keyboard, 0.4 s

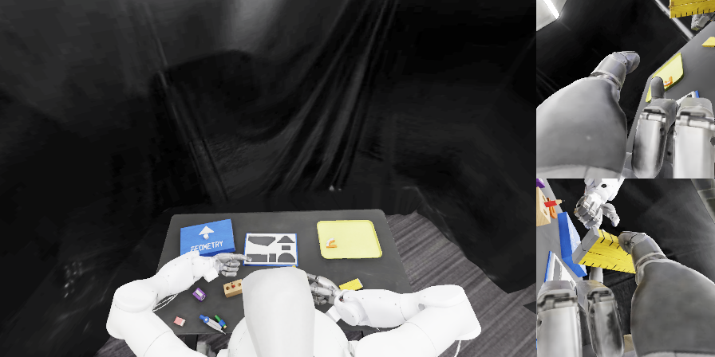R 93 1066 365, -99 -13 -2, 12 -76 -64, 37, tips -47 -74 200, -46 -121 200, -22 -77 99, -3 -78 93, 16 -85 82. L -120 1042 463, 95 -27 -17, 30 94 17, 27, tips -48 74 197, -48 108 195, -28 75 100, -8 77 94, 9 86 86. Camera 1231, -2 75 66, 100 3 0

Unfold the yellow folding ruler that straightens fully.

R> a55 r38 w23 k11 e7 j25 x37 L> d58 r1 s47 k17 q10 l22 z2
